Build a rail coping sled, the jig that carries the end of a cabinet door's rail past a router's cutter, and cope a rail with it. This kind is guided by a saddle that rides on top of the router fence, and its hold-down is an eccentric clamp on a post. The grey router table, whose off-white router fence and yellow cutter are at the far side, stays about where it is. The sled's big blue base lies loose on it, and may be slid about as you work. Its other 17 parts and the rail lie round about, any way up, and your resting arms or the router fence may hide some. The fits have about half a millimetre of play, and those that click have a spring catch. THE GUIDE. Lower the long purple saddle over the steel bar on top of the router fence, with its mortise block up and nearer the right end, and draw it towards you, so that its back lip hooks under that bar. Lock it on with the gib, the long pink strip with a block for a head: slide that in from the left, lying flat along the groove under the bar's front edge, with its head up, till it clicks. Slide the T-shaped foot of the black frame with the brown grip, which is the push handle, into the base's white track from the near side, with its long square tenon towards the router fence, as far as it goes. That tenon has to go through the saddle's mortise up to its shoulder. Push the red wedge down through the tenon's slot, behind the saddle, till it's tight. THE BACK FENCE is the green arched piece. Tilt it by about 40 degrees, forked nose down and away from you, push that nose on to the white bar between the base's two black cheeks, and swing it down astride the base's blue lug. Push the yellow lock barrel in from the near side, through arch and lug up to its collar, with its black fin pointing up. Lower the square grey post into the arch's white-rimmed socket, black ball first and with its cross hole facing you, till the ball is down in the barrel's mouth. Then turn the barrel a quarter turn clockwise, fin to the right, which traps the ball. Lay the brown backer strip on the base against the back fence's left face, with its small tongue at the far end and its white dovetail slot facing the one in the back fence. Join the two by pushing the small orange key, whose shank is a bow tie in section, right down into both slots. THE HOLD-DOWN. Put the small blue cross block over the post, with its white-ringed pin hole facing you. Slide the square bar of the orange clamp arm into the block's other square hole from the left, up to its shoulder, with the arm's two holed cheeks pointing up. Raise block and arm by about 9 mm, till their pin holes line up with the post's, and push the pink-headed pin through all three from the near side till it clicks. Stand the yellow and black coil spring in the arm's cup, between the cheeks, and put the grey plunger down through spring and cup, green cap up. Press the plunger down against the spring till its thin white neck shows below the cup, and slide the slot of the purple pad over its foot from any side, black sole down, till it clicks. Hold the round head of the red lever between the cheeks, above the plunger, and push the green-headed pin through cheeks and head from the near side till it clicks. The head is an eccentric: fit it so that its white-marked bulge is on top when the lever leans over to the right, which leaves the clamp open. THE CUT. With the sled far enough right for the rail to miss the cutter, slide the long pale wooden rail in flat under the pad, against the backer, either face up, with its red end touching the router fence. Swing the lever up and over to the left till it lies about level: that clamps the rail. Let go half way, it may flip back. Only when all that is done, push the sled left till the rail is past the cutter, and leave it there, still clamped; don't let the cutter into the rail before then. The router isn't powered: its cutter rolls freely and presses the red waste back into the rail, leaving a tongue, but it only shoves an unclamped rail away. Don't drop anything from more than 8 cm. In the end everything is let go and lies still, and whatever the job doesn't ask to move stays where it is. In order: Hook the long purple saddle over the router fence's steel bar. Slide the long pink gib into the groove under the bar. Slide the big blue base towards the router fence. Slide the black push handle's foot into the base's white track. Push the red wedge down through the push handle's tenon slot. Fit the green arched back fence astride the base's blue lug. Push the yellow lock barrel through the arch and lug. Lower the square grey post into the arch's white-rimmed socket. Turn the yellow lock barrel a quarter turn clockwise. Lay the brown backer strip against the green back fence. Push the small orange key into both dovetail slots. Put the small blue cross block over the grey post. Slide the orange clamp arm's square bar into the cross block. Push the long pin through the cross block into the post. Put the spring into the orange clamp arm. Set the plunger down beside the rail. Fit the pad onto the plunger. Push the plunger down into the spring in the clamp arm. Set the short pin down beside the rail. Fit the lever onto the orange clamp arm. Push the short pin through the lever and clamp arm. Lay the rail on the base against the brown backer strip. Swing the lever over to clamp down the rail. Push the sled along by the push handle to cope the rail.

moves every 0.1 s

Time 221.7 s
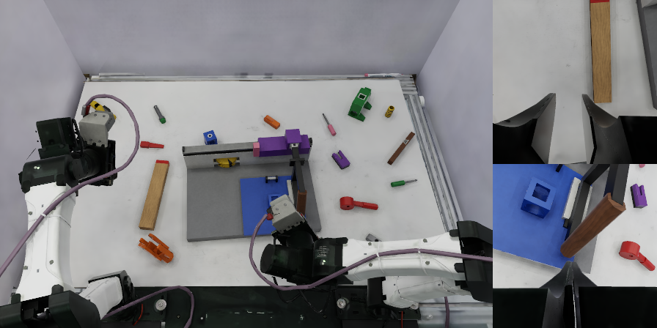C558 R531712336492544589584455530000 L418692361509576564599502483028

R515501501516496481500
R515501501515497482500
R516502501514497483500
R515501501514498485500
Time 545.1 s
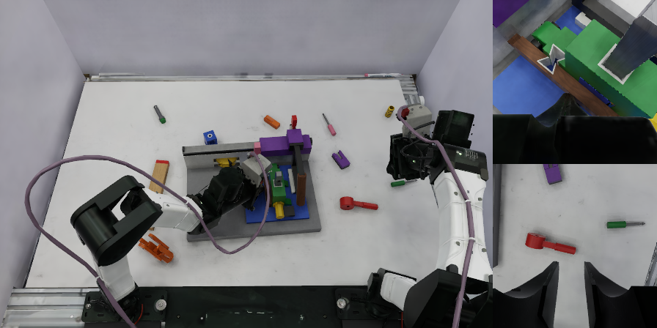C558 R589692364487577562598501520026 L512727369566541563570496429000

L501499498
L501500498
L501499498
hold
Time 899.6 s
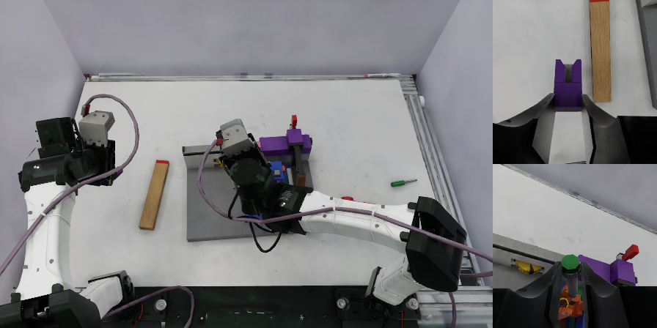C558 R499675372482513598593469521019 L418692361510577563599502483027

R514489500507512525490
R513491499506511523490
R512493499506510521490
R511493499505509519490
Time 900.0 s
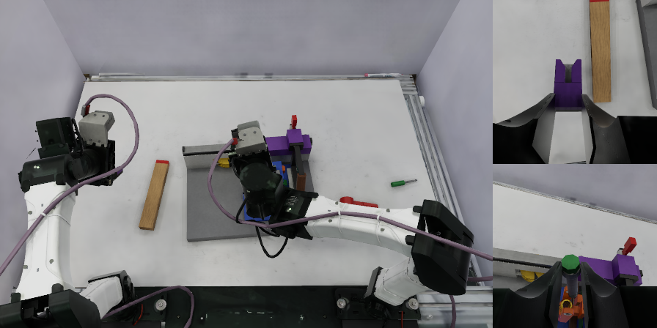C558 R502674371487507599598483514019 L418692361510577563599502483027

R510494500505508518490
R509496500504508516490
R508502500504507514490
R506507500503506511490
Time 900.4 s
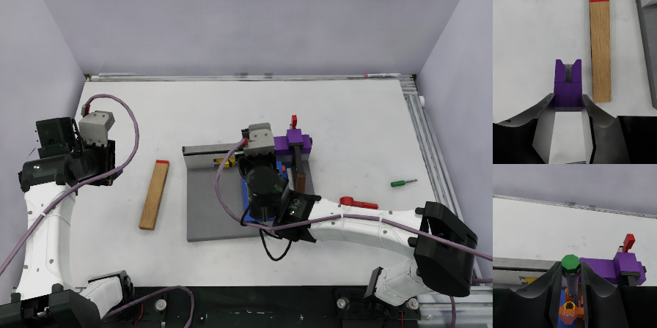C558 R504673371490503599599492510019 L418692361510577563599502483027

R504508500503505509490
R502508501502504508490
R501507502502504507490
R501510502502504506490
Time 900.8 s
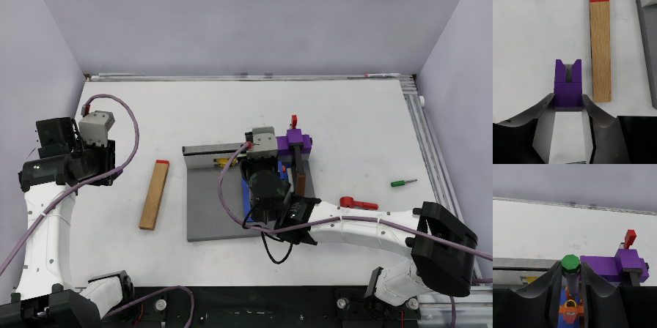C558 R505675370491502600599495509019 L418692361510577563599502483027

R501511502502504505490
R501513502502504504490
R500513502501504504490
R500512502501504503490
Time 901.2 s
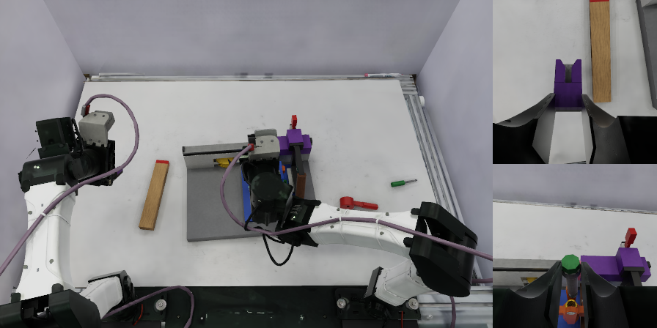C558 R505675370491501600600497509019 L418692361510577563599502483027

R499512503501504502490
R499512502501503502490
R499512502500503502490
R499512502500503501490
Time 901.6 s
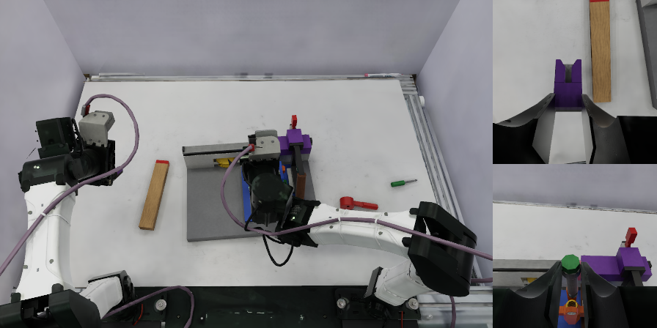C558 R505676370492501600600498508019 L418692361510577563599502483027

R499511502500503501490
R499511502500503502490
R499511502500503502490
R499511502500503501490
R499511502500503501490
R499511502500503501490
R499511502500503501490
R499511502500503501490
R499510502500503501490
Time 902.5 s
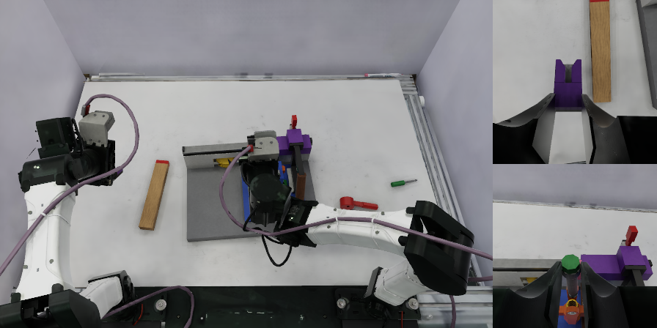C558 R505677371493501600600497507019 L418692361510577563599502483027

R500506501500502502490
R500501501501502502490
R501498500501501503490
hold
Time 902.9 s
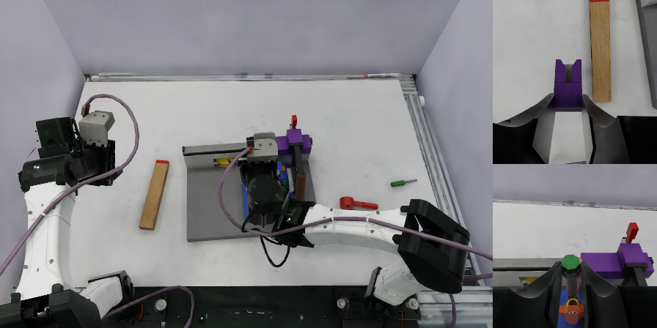C558 R505679371494501600600498506019 L418692361510577563599502483027

hold
hold
hold
hold
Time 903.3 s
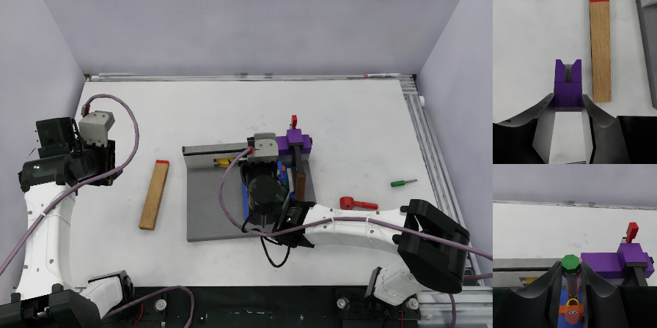C558 R505679371494501600600498506019 L418692361510577563599502483027

R500502500
R500505500
R500506500
R500508500
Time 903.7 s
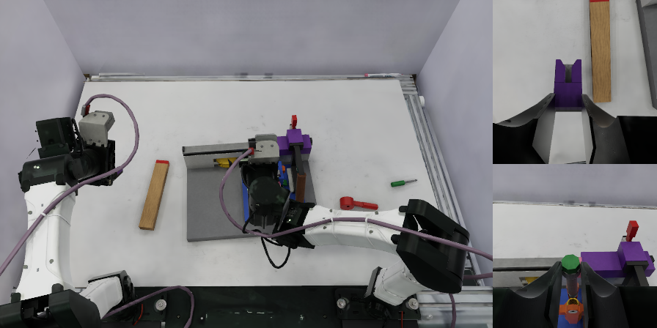C558 R506680371494500600600499506019 L418692361510577563599502483027

R500509500499500501490
R500508500
R500508500
R500509500
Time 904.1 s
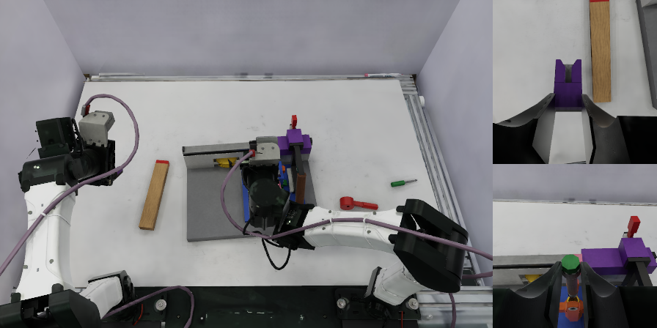C558 R506682371494501600600500506019 L418692361510577563599502483027

R500509500
R500509500
R500505500
R499502500
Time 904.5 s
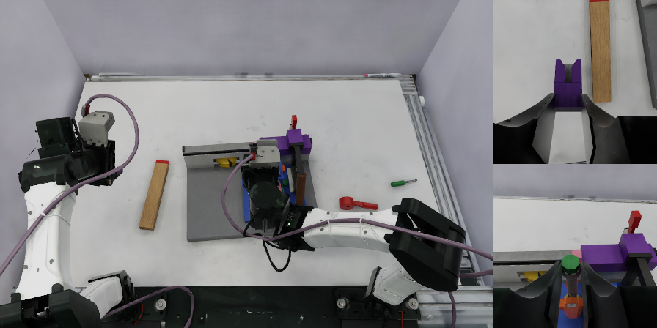C558 R506684370494501600600500506019 L418692361510577563599502483027

hold
hold
R499502501
R499504501
R499505501
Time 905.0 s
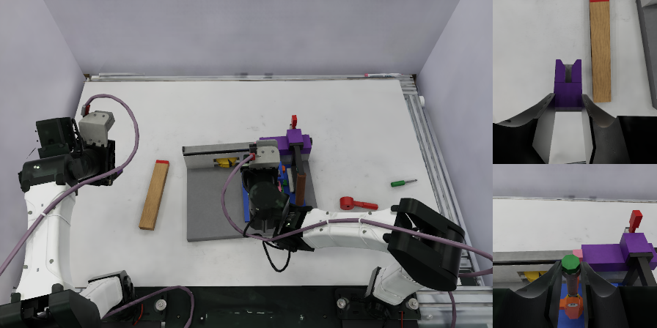C558 R506684370494501600600500506019 L418692361510577563599502483027

R500505500
R500505500
R500504500
R500504501
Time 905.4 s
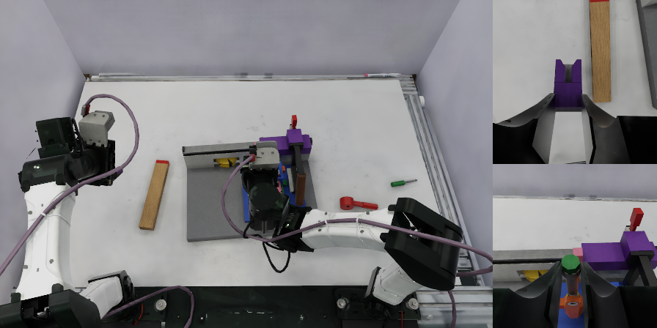C558 R506685370494501600600500506019 L418692361510577563599502483027

R500504500
R500503500
hold
hold
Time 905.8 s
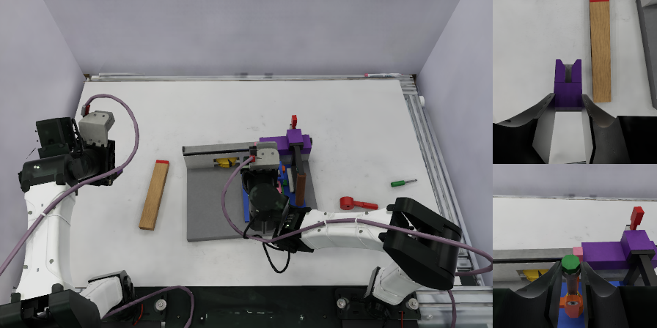C558 R506686370494501600600500506019 L418692361510577563599502483027

hold
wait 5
R500502500
R501504500
R501505500
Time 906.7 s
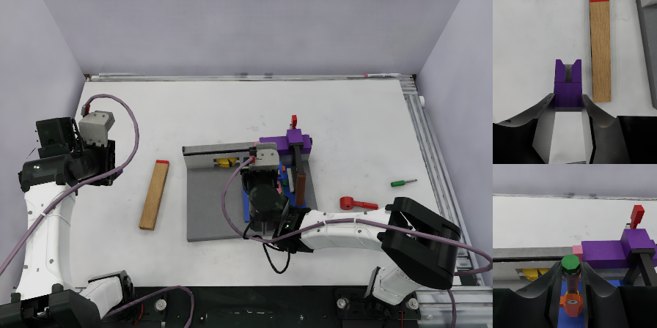C558 R506687370494501600600500506019 L418692361510577563599502483027

R500505500
R500504501
R500505501
R500508501
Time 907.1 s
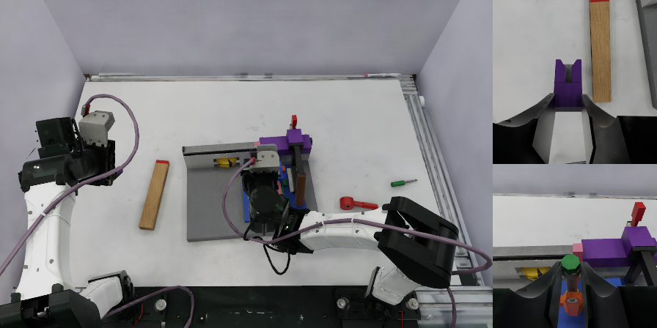C558 R506689370494501600600500506019 L418692361510577563599502483027

R500510501
R500507501
R500506501
R500506500
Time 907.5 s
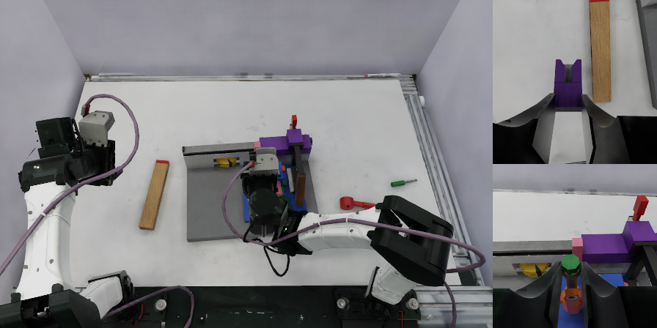C558 R506691370494502600600500506019 L418692361510577563599502483027

R500505501
R500506501
R500506501
R500505500
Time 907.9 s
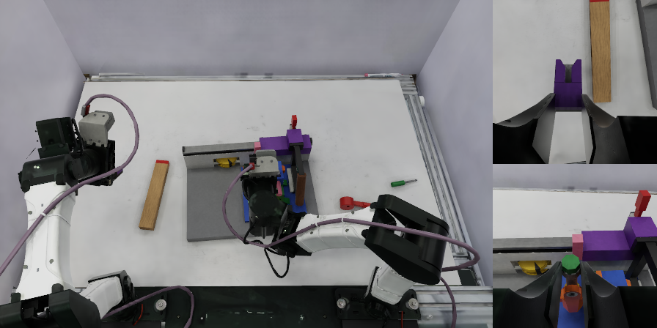C558 R506694370494502600600500506019 L418692361510577563599502483027

R500506500
R500506501
R500506501
R500507501
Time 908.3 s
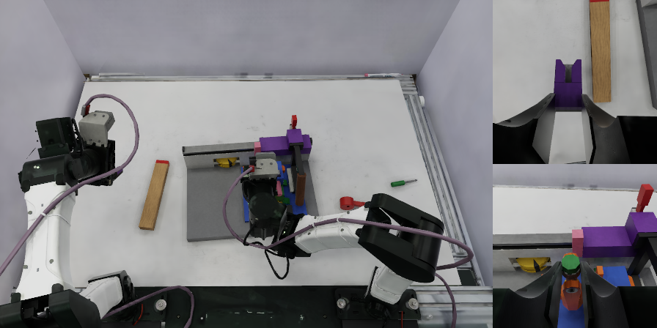C558 R506696370494502600600500506019 L418692361510577563599502483027

R500507500
R500505500
R500502501
hold
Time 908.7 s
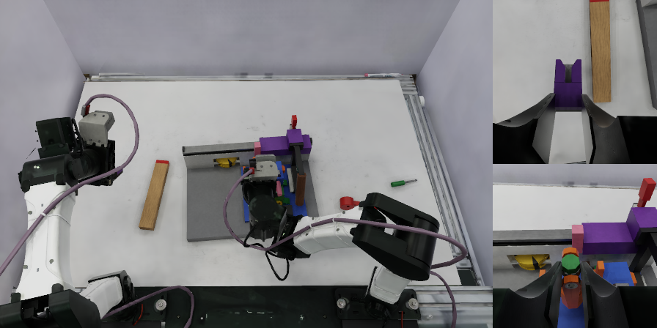C558 R506698370494502600600500506019 L418692361510577563599502483027

hold
hold
R500499501500500501514
R500499500500500501509
R500499500500500501508
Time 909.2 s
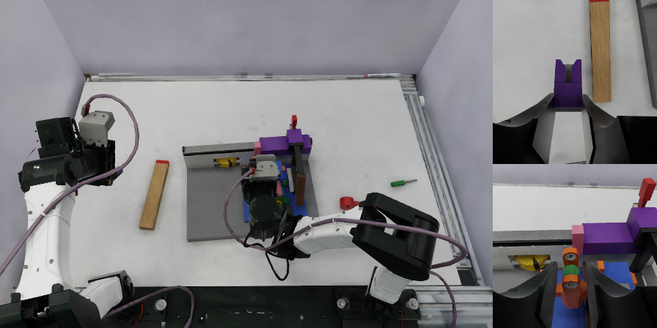C558 R506698370494502600600500506029 L418692361510577563599502483027

hold
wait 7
R500502501
R500505501500500499500
R500508500501500498500
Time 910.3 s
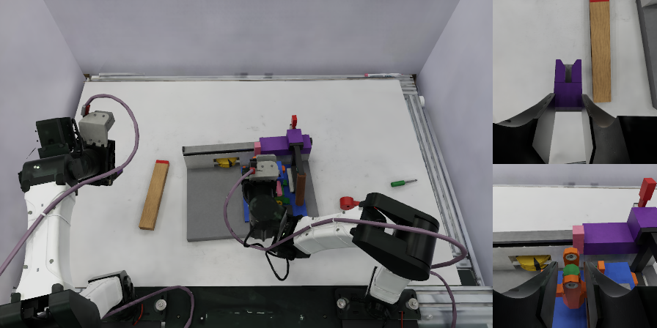C558 R506698370494501600600501506028 L418692361510577563599502483027

R500511500
R500513500501499497500
R500511501501499497500
R499507501501499497500
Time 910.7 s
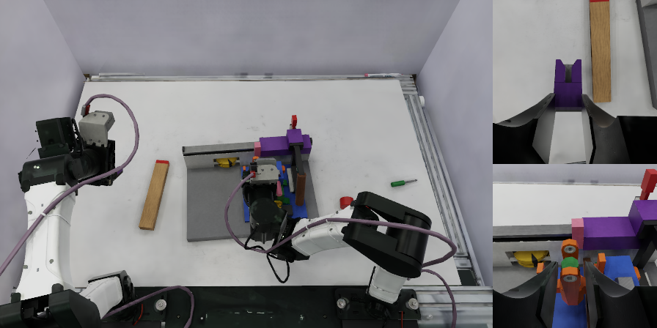C558 R506701370494501600600501506028 L418692361510577563599502483027

R499506501501499497500
R499504500501499497500
R500504500501499497500
R500503500501499497500
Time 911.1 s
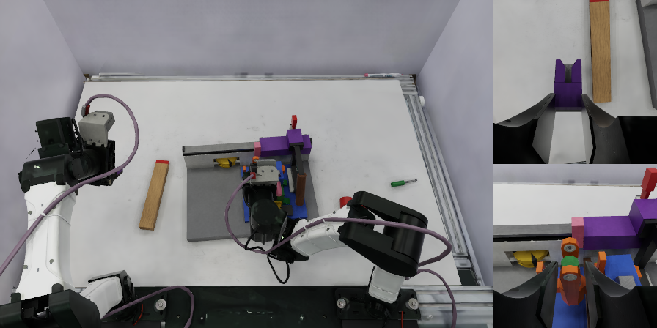C558 R506702370494500600600501506028 L418692361510577563599502483027

R500503501500500497500
R499503501500500496500
R499503501500500496500
R499503501500499496500
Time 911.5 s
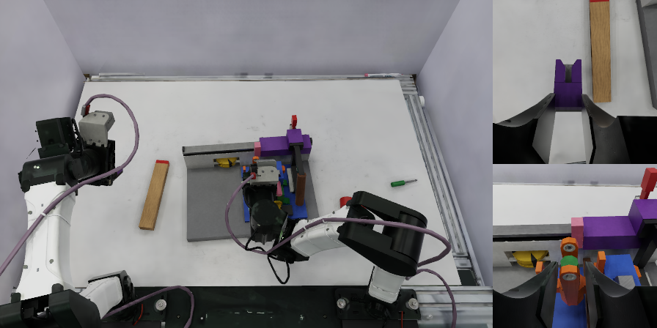C558 R506702370494500600600501506028 L418692361510577563599502483027

R499503501500499497500
R499503501500499497500
R499503500500499497500
R499503500500499497500
R499503500500499497500
R499502501
R499503501
R499503500
R498503500
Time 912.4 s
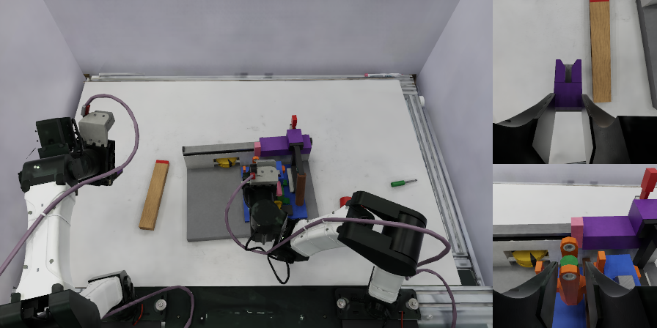C558 R506702370494500600600500506028 L418692361510577563599502483027

R499502500
R499502501
R499502500
R499502500
R499502500
R499502501
R499502500
R499502500
R498502500
R499502501
R498502501
R498502501499498498500
R497502500499498498500
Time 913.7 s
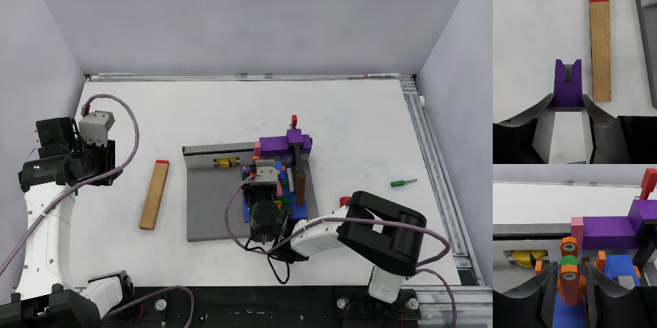C558 R506702370494500600600499506028 L418692361510577563599502483027

R497502500499498498500
R497502500
R498502500
R498502500
R498502500
R498502500
R498502500
R498501500
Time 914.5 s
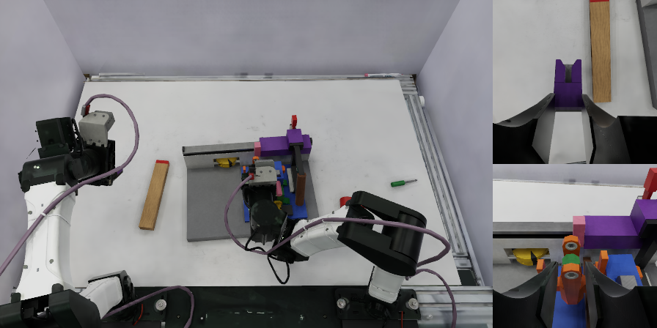C558 R506703370493501600600498507028 L418692361510577563599502483027

hold
hold
hold
R499498500
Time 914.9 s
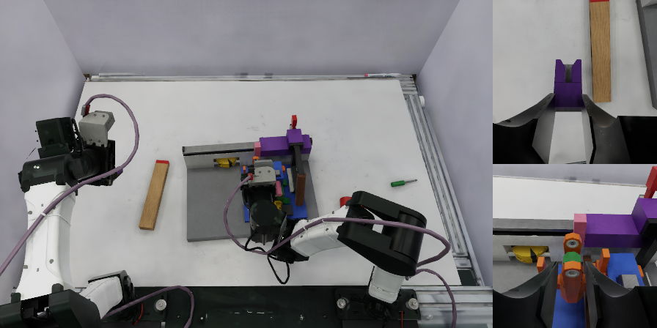C558 R506703370492501600600497508028 L418692361510577563599502483027

R500498500
R500497500
R500497500
R500497500
R500497500
R500497500
R500497500
R500498501
R500498501
R500498500
R499498500
R500498500
R500497501
R500498501
R500498500
R499498500501500501471
R499498500501500501471
R500498500501500501481
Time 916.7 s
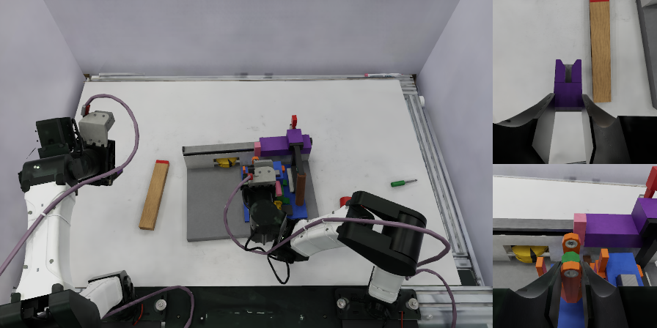C558 R506703370492501600600497508019 L418692361510577563599502483028

R500498501501500501481
R500498501501500501481
R500498501
R499498500
R499497500
R499498500
R500498500
R500498500
R499498500
R500498500
R500498500
R500498501
R500497500
R500497500
R499498500
R499498500
R500498500
R500498500
R500498501
R500498500
R499498500
R499498500
R500498500
R500497500
R500498500
R499498500
R500498500
R500497500 L505503501501503499490
R500498500 L511505501502506498490
R499498500 L521509503504512496490
R499498500 L530512504506517494490
R500497500 L538513505508522493490
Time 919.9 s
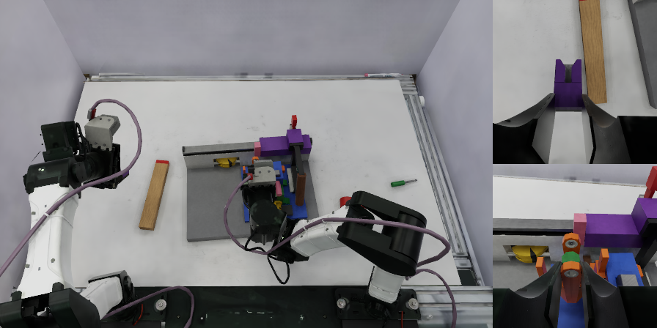C558 R506703370492501600600497508019 L421696361517576563597498476028

R500498501 L543511507510525492490
R500498501 L545510508511527491490
R499498500 L546510509512527490490
R499497500 L547510509513527490490
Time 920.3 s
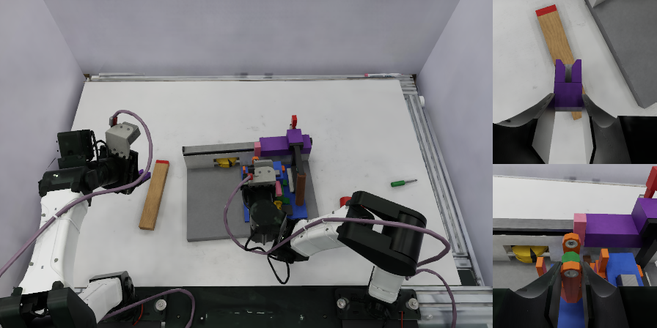C558 R506703370492501600600497508019 L433701362536570561589493455028

R499498500 L547510508513528489490
R500498501 L548510508513528489490
R500498501 L547511509512528489490
R500498500 L548512508512528489490
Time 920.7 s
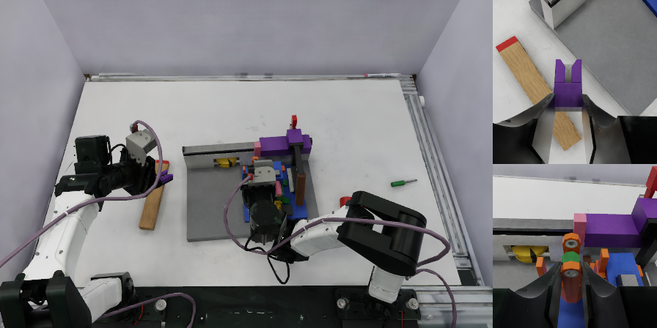C558 R506703370492501600600497508019 L445706364556561556575490435028

R499498500 L548511507512528488490
R499498500 L547510506513528488490
R499498500 L547509505513528487490
R500498500 L547509504513527487490
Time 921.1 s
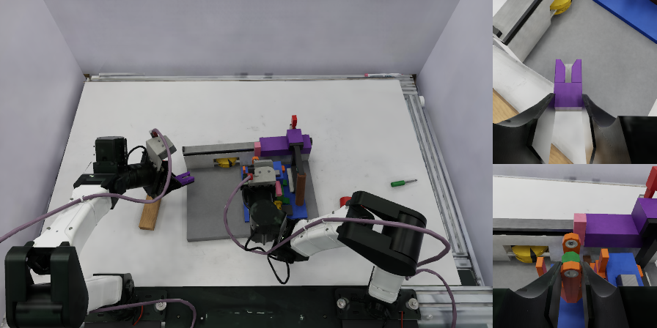C558 R506703370492501600600497508019 L457712366574551545557489418028

R500498500 L546509503513527487490
R500498501 L544507502512526487490
R500498500 L541506501512525487490
R500498500 L538505499511523488490
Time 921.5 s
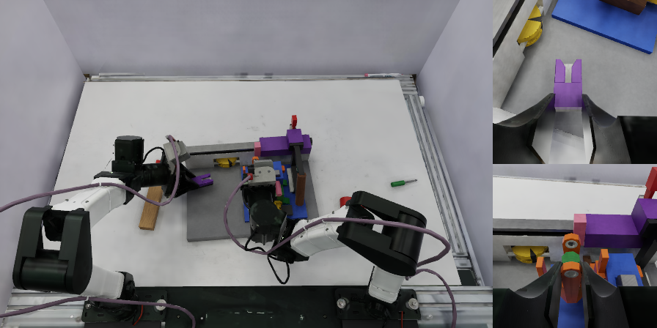C558 R506703370492501600600497508019 L468717368586540531537491408028

R499498500 L536504498511522488490
L533502497510520488490
L531501498509519489490
R500498500 L528499498509517489490
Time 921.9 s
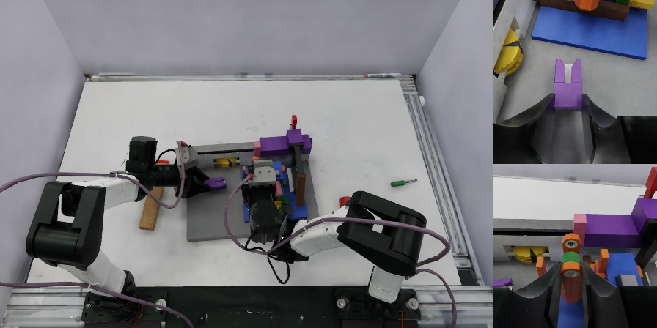C558 R506703370492501600600497508019 L476721368593532519522494403028

L526497499508516490490
L520493500508513492490
L518491500506510494490
L516491499505507495490
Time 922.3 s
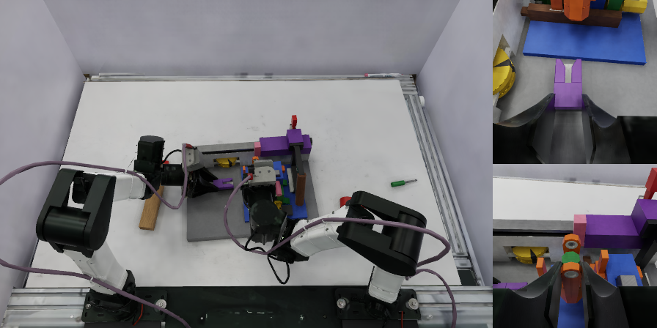C558 R506703370492501600600497508019 L481722369596527512513498401028

L516493498503506496490
L515496497501504497490
L514498497500503497490
L512498497499503498490
